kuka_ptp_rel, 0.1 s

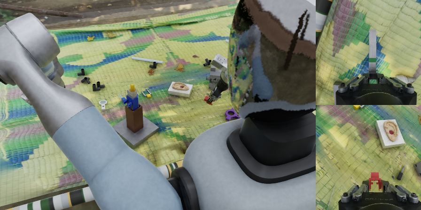R joints 69 66 -139 96 118 -10 0, 590 -242 74, 44 10 -89, 61 -76 21, 25. L joints -69 -65 143 -71 86 -12 -54, 569 292 124, 5 -28 -96, 88 47 -9, 16. Camera -243 272 883, 71 -24 -66, -32 -95 0

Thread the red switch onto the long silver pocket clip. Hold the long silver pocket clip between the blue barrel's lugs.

R: PTP_REL {A1 0.35, A2 -0.14, A3 -0.25, A4 0.96, A5 -0.51, A6 0.68, A7 0.49}
R: GRIP(0.0)
L: PTP_REL {A1 -0.56, A2 0.19, A3 -0.10, A4 -0.69, A5 -0.17, A6 -0.12, A7 0.03}
L: GRIP(0.0)
